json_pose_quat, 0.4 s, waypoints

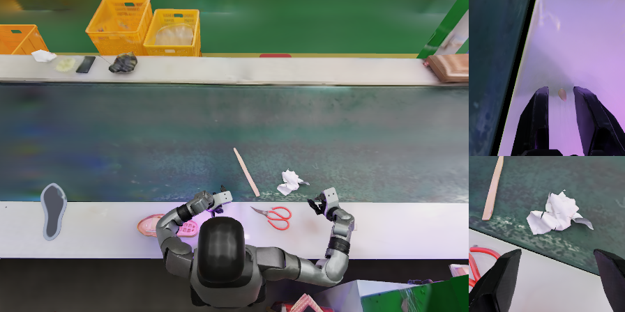R 271 -363 128, 77 29 -57, 34 -94 -2, 59. L 268 27 12, 9 -40 -91, -97 -24 1, 19. Camera -145 -22 1052, 56 -1 -83, 0 -100 1
{"right": {"position": [0.271, -0.363, 0.128], "rotation": [0.089, -0.874, -0.147, -0.454], "gripper": 0.059}, "left": {"position": [0.268, 0.027, 0.012], "rotation": [0.134, 0.771, -0.600, 0.165], "gripper": 0.019}}

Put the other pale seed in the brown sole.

{"right": {"rotation": [0.090, -0.874, -0.147, -0.455], "gripper": 0.060}, "left": {"position": [0.265, 0.031, 0.010], "rotation": [0.133, 0.774, -0.598, 0.158], "gripper": 0.016}}
